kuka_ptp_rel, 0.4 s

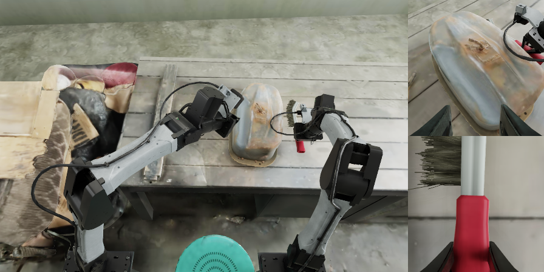R joints -15 119 92 -43 -6 -14, 467 -415 63, 36 1 -93, 1 -100 -1, 26. L joints -47 112 105 -24 -1 -1, 399 -107 269, 61 -61 -50, -71 -70 0, 41. Camera -83 -7 846, 57 -2 -82, 0 -100 2

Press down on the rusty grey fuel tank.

R: PTP_REL {A1 -0.02, A2 0.70, A3 -1.39, A4 2.13, A5 0.03, A6 -0.03}
R: GRIP(0.0)
L: PTP_REL {A1 2.48, A2 -8.33, A3 -7.45, A4 -3.03, A5 0.05, A6 -0.11}
L: GRIP(55.9)
